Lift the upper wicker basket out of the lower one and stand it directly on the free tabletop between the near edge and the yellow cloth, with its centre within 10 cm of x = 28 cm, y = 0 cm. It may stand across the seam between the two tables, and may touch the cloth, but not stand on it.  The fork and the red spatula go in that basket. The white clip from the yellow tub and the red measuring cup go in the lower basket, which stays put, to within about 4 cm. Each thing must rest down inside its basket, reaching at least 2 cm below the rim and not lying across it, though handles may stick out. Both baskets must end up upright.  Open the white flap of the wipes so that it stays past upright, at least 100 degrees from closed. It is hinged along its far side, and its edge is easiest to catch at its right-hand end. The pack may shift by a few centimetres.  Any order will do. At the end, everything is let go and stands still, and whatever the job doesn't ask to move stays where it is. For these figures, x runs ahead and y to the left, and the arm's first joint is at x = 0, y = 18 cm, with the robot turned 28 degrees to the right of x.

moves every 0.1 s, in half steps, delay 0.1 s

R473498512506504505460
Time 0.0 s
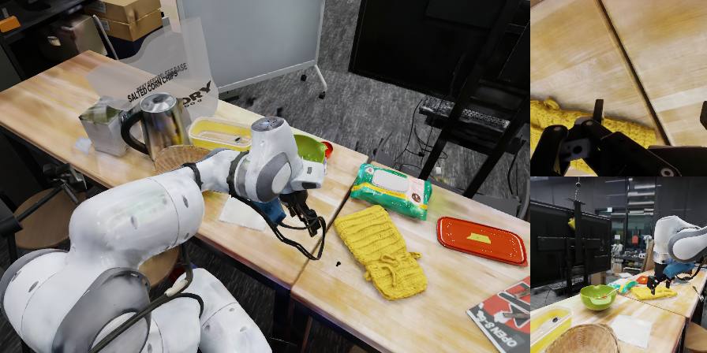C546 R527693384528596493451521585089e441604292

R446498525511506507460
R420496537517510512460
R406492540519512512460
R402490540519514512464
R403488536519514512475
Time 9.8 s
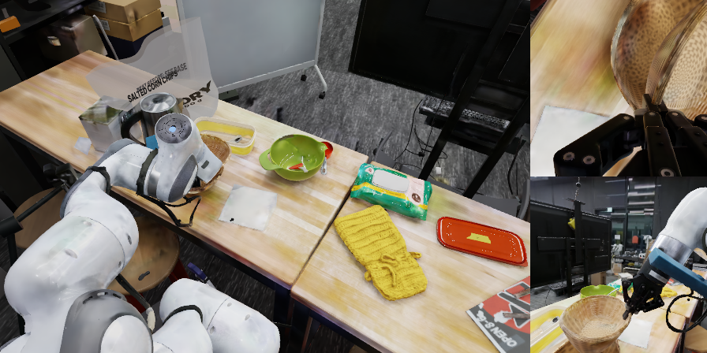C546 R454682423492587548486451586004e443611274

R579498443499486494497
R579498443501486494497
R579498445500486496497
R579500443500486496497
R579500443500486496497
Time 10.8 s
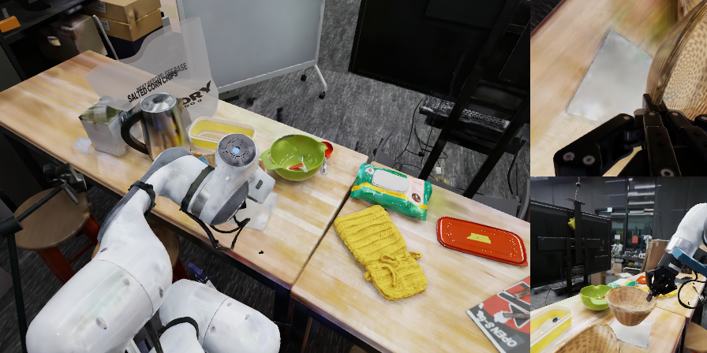C546 R482682404489588546475453585004e444619263

R589500443501488494497
R585500443501488494497
R585502443501488494497
R585502443501488494497
R585502443501488494497e464504523
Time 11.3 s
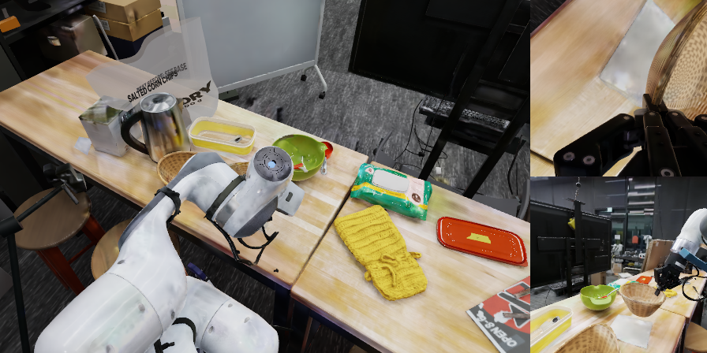C546 R497683394488589544470454584004e441621263

R585504441501488494497e465498529
R588504439501488494497
R585504441501488494497
R583506441501488494497
R583508441500488496497
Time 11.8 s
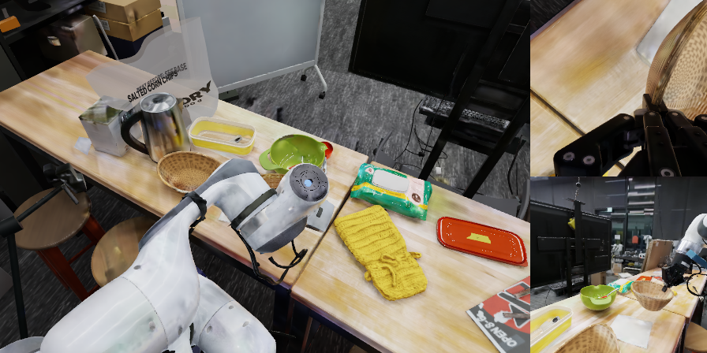C546 R512684383488589544464455582004e438621266

R583508443498488496497
R587508441498488498497
R591506442496486498497
R591502442496486498497
R593506442496486498497e531438561
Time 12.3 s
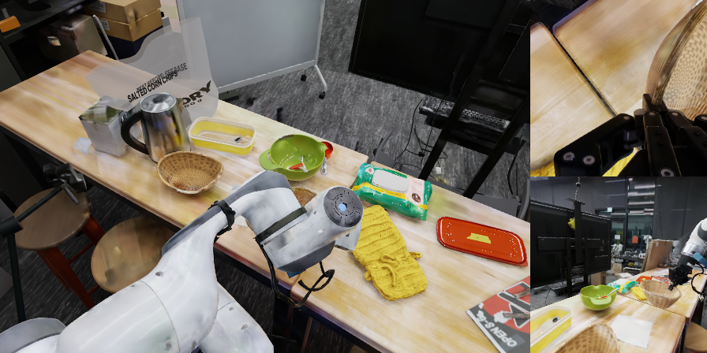C546 R525687372488589544459456579004e439617269

R596510440496486498497e537436561
R594514440496488498497
R589528441496488498497
R585540445496490498497
R581546451496492498497
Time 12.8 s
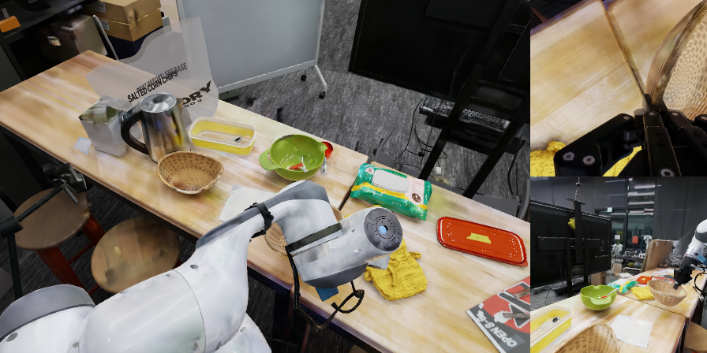C546 R537692362486590542454456577004e444610275

R567534466496494496497
R558536475496496496497
R552534478499496494497
R550536480499498494497
R544530482
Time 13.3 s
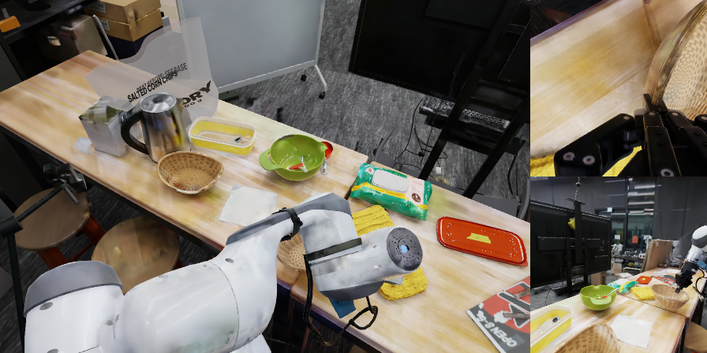C546 R544700358484590541453457577004e451605279

R540526483
R535524485501498494497
R533522487501498494497
R531518489501498494497
R529518490501498494497
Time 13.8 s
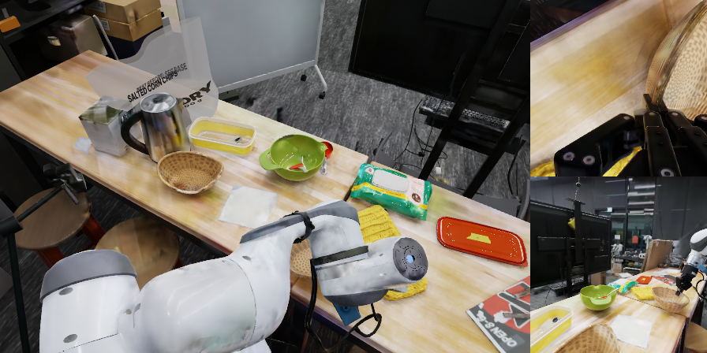C546 R546703356484590541453457577004e454603281

R529518490501498494497
R527518492501498494497
R525516492501498494497
R523512494501498494497
R522508496501498494497
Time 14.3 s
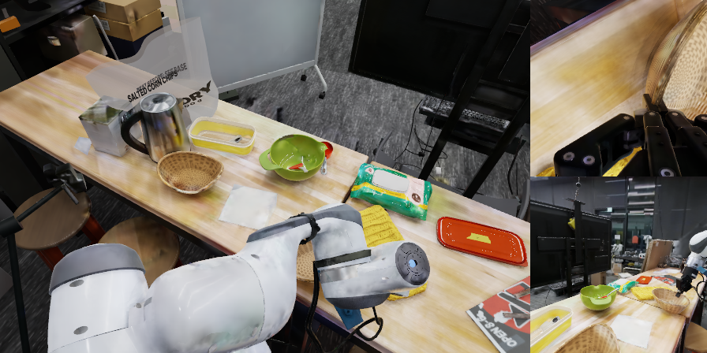C546 R547706355484590540453457577004e456602282

R522506498501498494497
R522504498503498492497
R518502498503500494533
R512502499502500496533
R508500499500500498531
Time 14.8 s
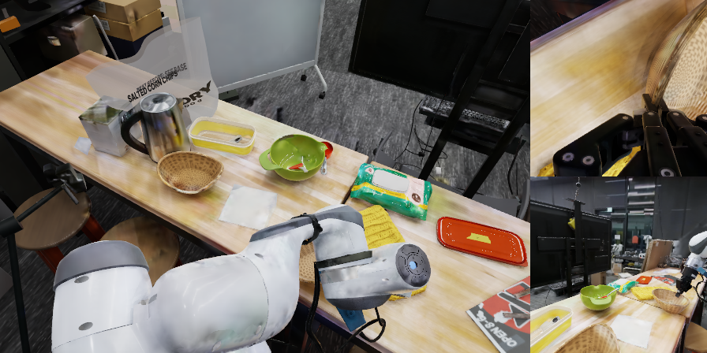C546 R549706355486590540451458576015e457601283

R502500500500500500521
R500500500500500502511
hold
hold
R502496502
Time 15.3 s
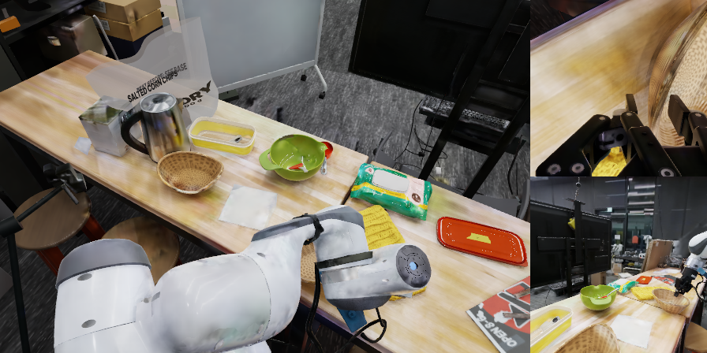C546 R549707355486591540451459576037e457601283

R500496502
hold
hold
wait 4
R499484494
R501472488
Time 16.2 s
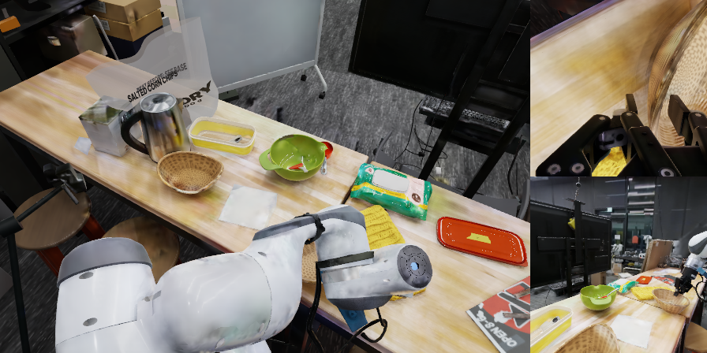C546 R550706355485590540451458576037e457601284

R503446486
R503426486
R498412500
R493406513
R485420539497494494500
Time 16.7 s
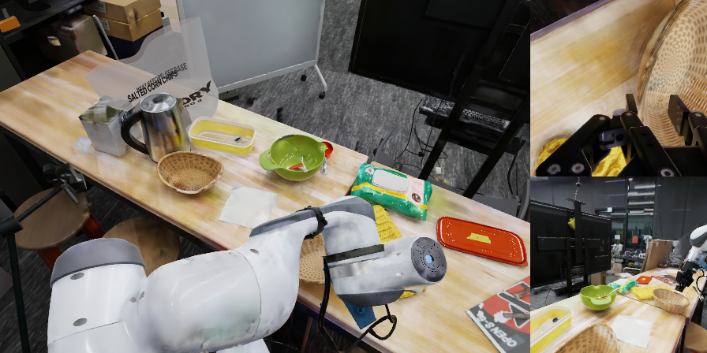C546 R551695354484590540449458575037e455601284

R479436560495486492500
R473462580493476491500
R472480592493472491500
R473492598491470491500
R479498599491468491500
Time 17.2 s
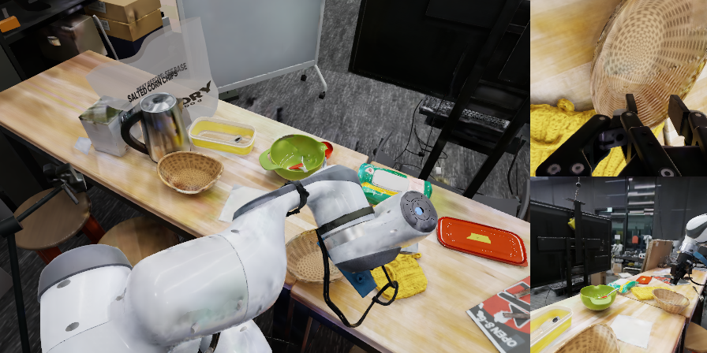C546 R546687367484593535435464567037e455601284

R487500599491468489500
R493502602493468487500
R495502602493466487500
R495502602493466487500
R497502604493466487500
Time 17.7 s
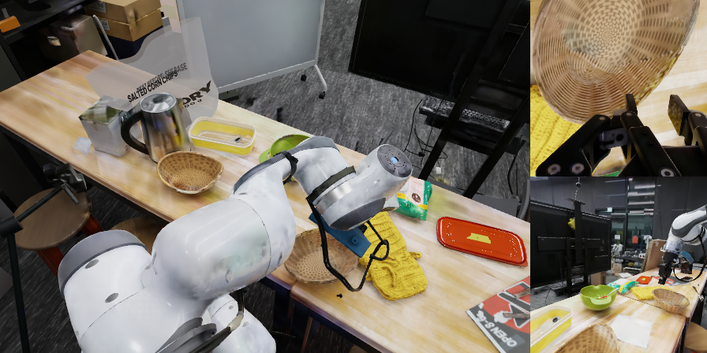C546 R541687384483595525420472552037e464597289

R497502604493466485500
R497502604493464485500
R497500604493464485500
R499500604493464483500
R501500602493464483500
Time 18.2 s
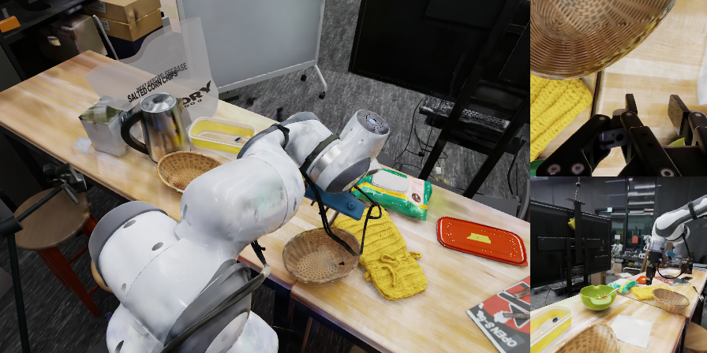C546 R537687402483597517408479533037e473594300

R503500601494464481500
R505500601492464481500
R505500601492464479500
R505498601492464479500
R503498601492464481500
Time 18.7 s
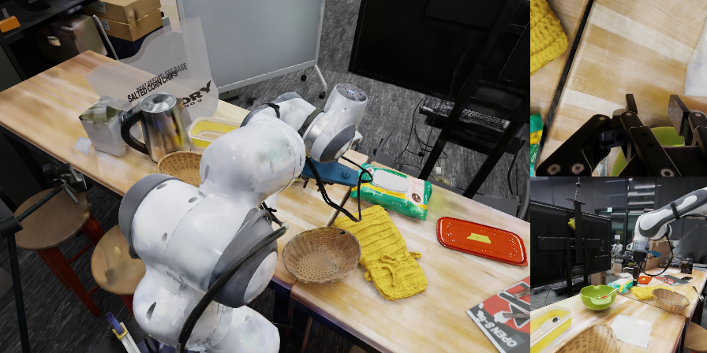C546 R533687419487599510402486511037e480593314

R504496599492464481500
R504496593492466481500
R505494581491468483500
R506492569491474485500
R510490545493482487500
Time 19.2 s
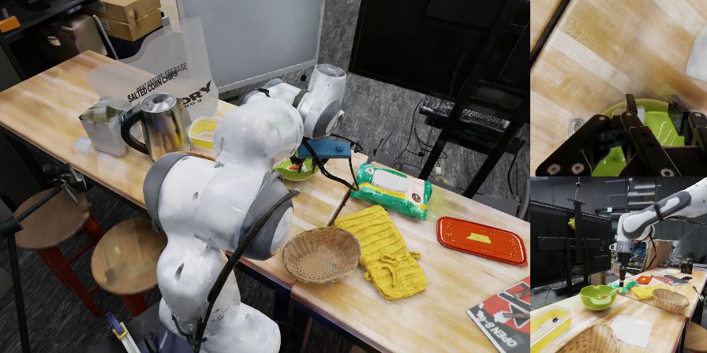C546 R530688437493600504401493489037e484594327

R513488535495486488500
R512488529495488488500
R510486527495488488500
R508488525495490488500
R508488525497490490500
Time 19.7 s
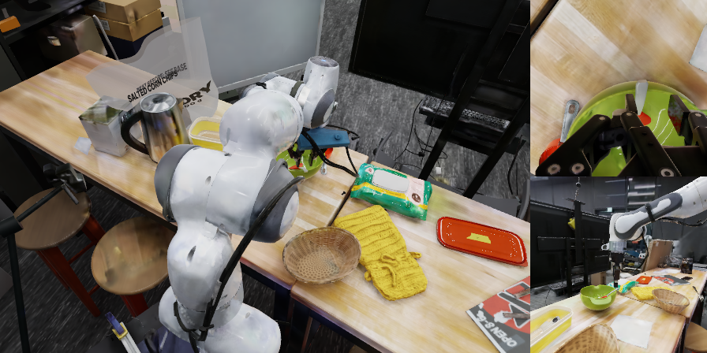C546 R530688442495600502402495483037e486596333

R510488523497492490500
R510488521497492490500
R510488521497492488500
R511488515497494488500
R509488509497496490500
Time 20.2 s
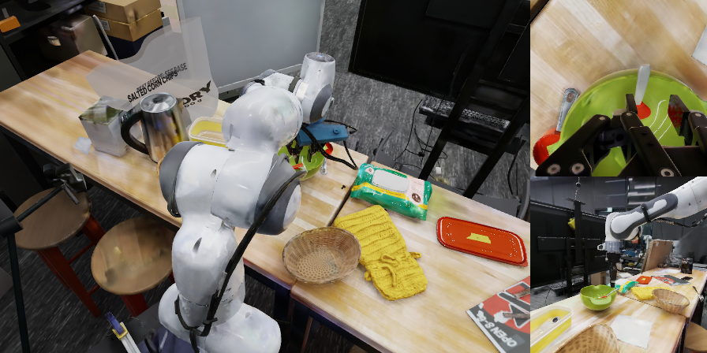C546 R529688445496600501402496478037e487596336

R512488505497498490500
R512488501499498490500
R512488501499498490500
R512488501499498492500
R508488501499500492500
